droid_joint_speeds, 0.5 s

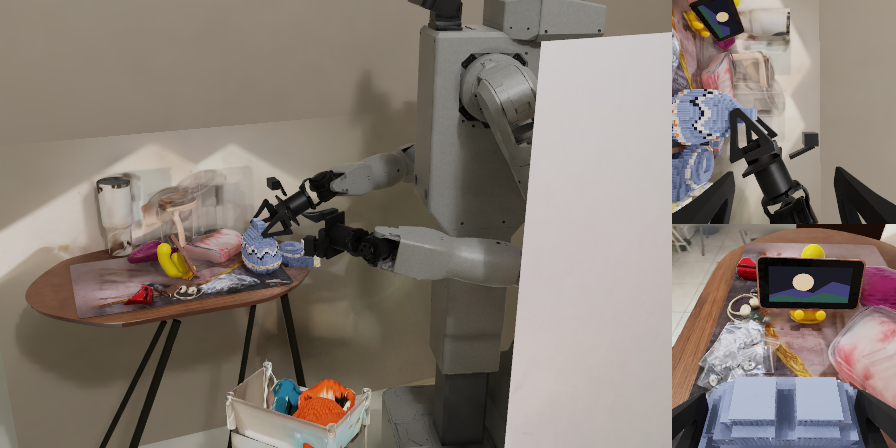R joints -2 -41 34 118 -46 -26 -28, 541 -127 125, 86 27 -43, 30 -95 0, 88. L joints -25 6 0 -125 104 41 -13, 431 76 197, 70 -72 0, 1 0 100, 62. Camera 563 1790 832, -11 -93 -34, -99 12 0

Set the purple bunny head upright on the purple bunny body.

[0.00, 0.00, 0.00, 0.00, 0.01, 0.00, 0.01, 0.33, 0.00, 0.00, 0.00, 0.00, 0.00, 0.00, 0.00, 0.29]
